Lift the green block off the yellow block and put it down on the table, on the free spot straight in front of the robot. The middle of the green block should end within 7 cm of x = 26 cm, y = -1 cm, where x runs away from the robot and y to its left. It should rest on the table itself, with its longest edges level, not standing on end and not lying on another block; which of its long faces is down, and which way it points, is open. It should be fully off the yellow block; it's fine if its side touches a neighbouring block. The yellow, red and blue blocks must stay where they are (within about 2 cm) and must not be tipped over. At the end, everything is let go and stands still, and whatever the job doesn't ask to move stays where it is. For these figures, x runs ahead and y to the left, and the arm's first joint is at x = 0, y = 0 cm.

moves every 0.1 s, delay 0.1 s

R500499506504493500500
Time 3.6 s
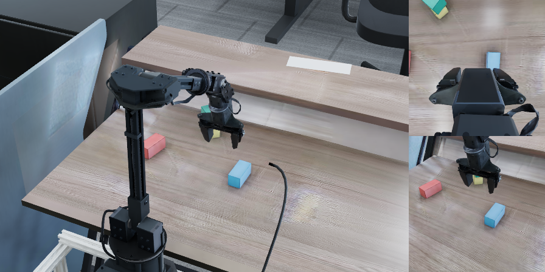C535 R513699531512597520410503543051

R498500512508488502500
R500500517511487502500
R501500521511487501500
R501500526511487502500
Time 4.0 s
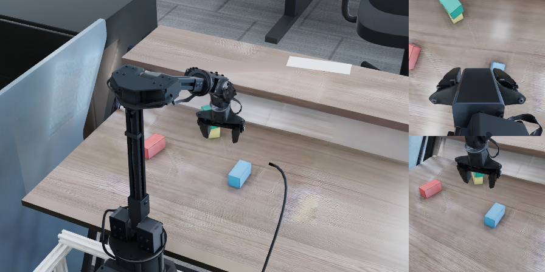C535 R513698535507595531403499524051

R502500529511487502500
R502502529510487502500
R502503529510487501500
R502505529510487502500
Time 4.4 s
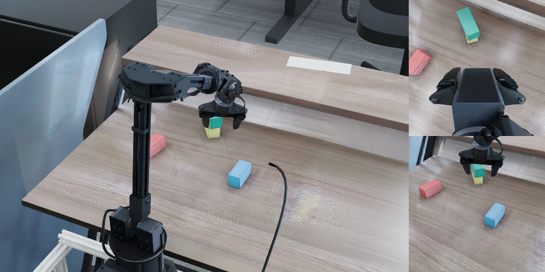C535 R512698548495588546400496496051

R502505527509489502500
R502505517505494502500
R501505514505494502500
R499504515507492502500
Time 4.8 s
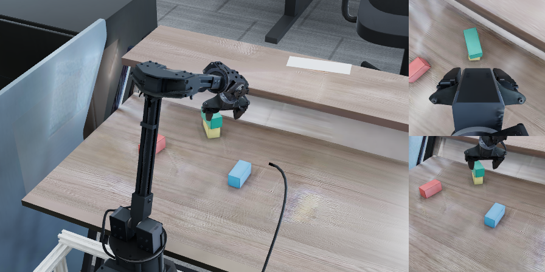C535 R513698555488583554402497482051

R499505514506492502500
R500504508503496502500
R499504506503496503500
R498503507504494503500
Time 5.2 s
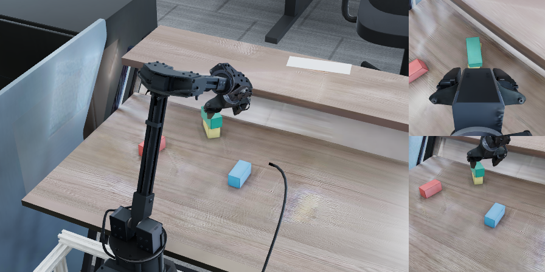C535 R513699560480579558405499469051

R499505508504494502500
R499505507504495502500
R498504506507491503500
R497505506509487503500
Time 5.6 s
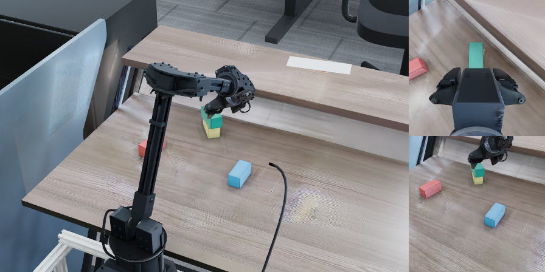C535 R512701562473575560409501458051

R500504503505494503500
R501503501
hold
hold
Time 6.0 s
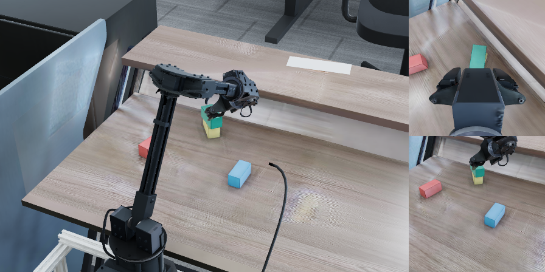C535 R512702563466571562413502450051

hold
hold
hold
hold
R496508507499504500500
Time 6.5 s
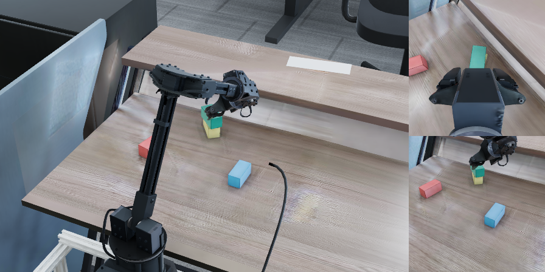C535 R512702563466571562413502451051

R494513512500506500500
R494514511500505500500
R491512509
R492511508
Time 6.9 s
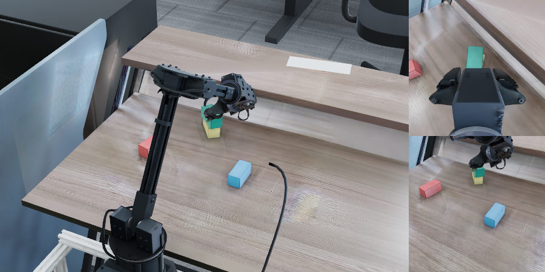C535 R511705566469570564410501456051

R493509508
R494507507
R496505506
R497504506
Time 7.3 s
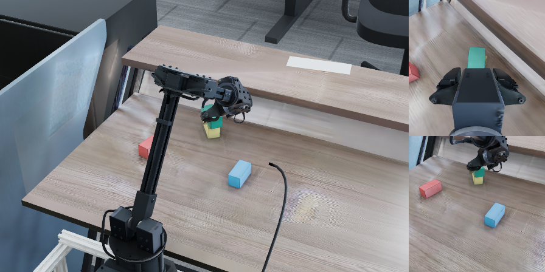C535 R510709569469570564410500456051

R496505506
R496506507
R496505506
R496503503
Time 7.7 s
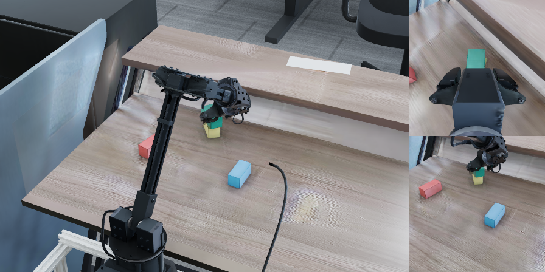C535 R509711570469570564410500456051

R498501502
R498500502
R498500502
R498500502
R498500501
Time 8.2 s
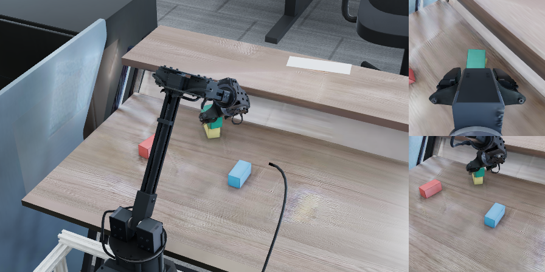C535 R509711571469570564410500456051

hold
hold
hold
R500500500500500500466
R500500500500500500466
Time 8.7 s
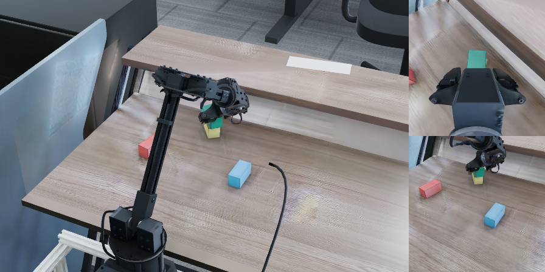C535 R509711571469570564410501456044

R500500500500500500479
R500500500500500500489
R500500500500500500489
R500500500500500500489
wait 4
R500494498
R499489495
R497484486
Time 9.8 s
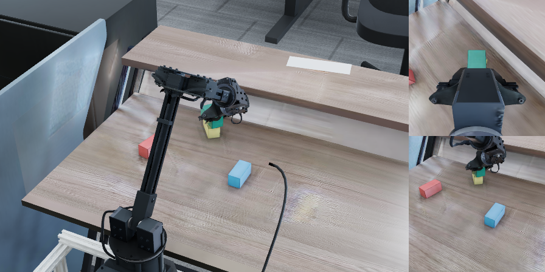C535 R509710571470570565410501457029

R497478479
R496486469
R496493462
R498498466
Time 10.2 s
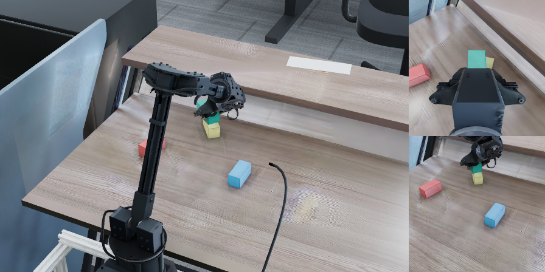C535 R506704563470570564410502456029

R498498467
R496499464
R496499462
R496498462
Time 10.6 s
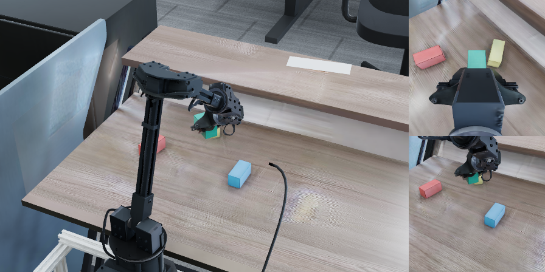C535 R504704548470571564410502456029

R496498461
R496499462
R495500462
R495500461
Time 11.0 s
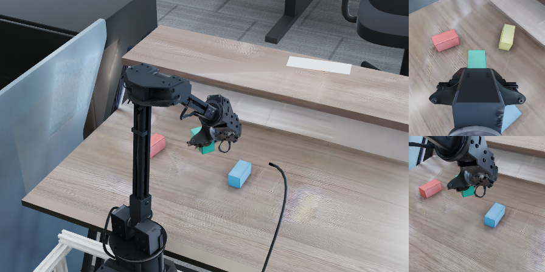C535 R502704534470571564410502456029

R495500462
R497509468
R497516474
R497518479499502502490
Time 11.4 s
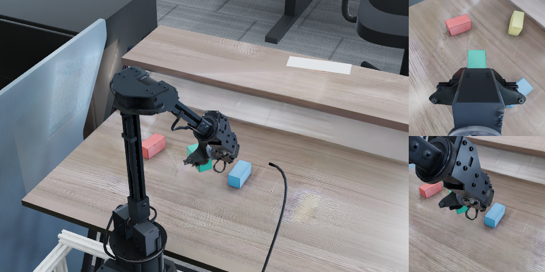C535 R501706523470571564411503455029

R497511488
R498512493499501503490
R499513496
R498515495498501502490
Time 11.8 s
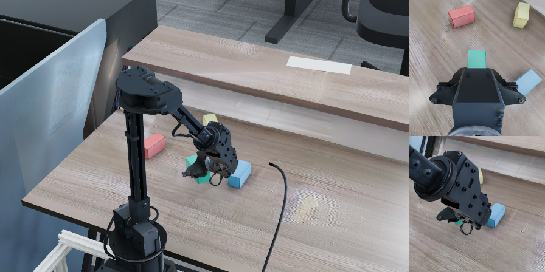C535 R501711519469570565411503455029

R498513496
R498511496
R497510496
R498510497
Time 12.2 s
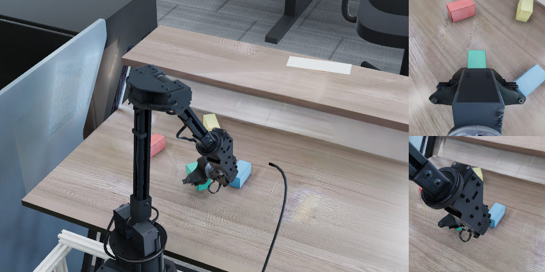C535 R501714519470570565410503456029

R498510497
R498509497
R498505497
R497503497
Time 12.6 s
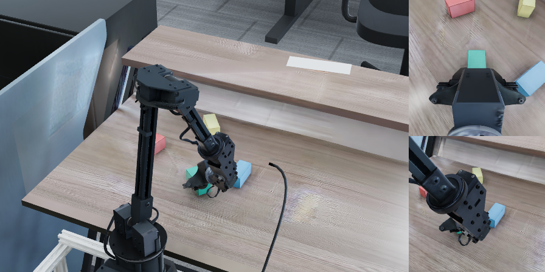C535 R501717519470570565410502456029

R498502497
R498502497
R498502497
R498502497
hold
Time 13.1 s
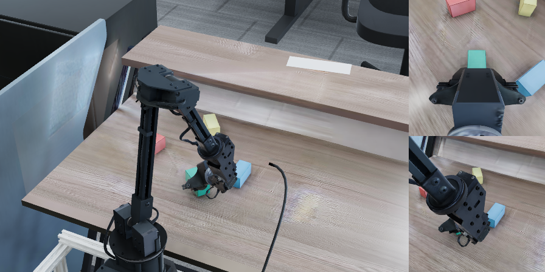C535 R501717518470570564410502456029

hold
hold
hold
hold
R500500500500500500524
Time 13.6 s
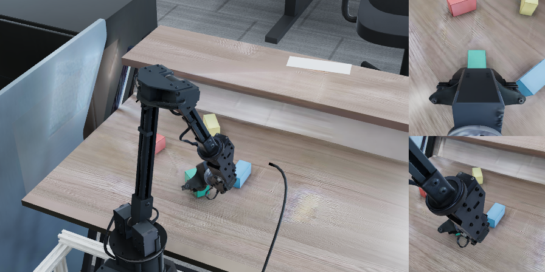C535 R500717518469570564410501456029

R500500500501500500524
R500500500500500500516
hold
hold
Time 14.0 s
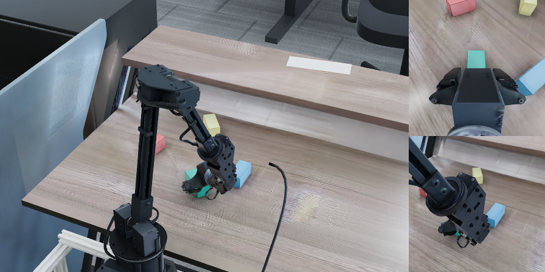C535 R501717518470570565410502456051

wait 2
R500498500
R500497500
R500484501
R500471500
R502461502502499498500
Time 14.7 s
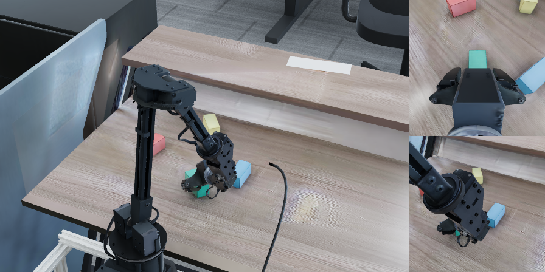C535 R500715517469571563410499457051

R502460503503499498500
R504473504503500497500
R503488503503500498500
R502496501
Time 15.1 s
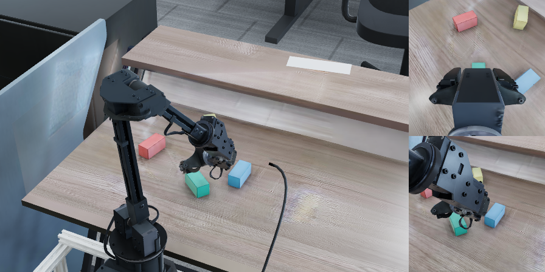C535 R500704517469571564410500457051

R502497501
R502497502
R502497502
R502497501
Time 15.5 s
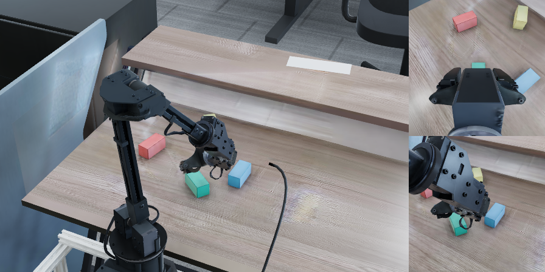C535 R500704517469570564410500457051

R501498501
hold
hold
hold
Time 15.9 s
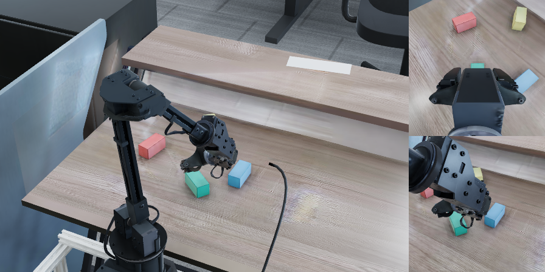C535 R500704517469570564410500457051

hold
hold
hold
hold
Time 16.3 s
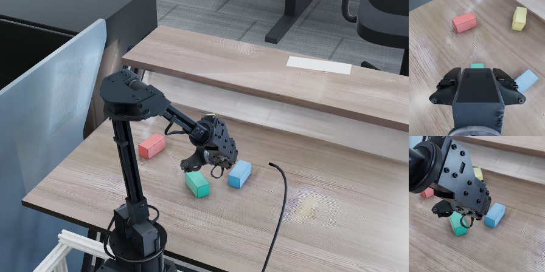C535 R500703518469570564410500457051

hold
hold
hold
hold
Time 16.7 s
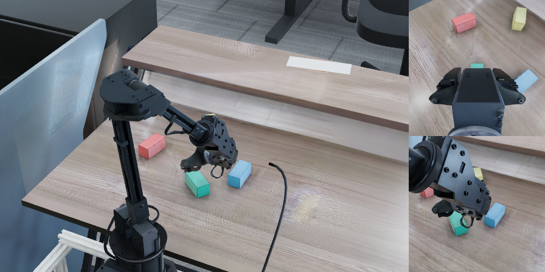C535 R500703518469570564410500457051

hold
hold
hold
hold
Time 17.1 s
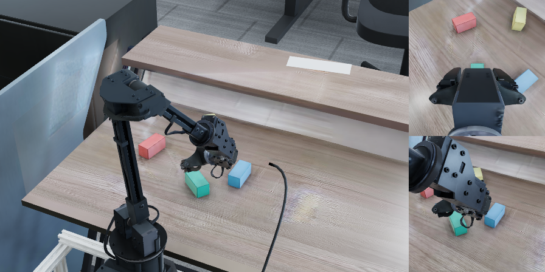C535 R500703518469570564410500457051

done
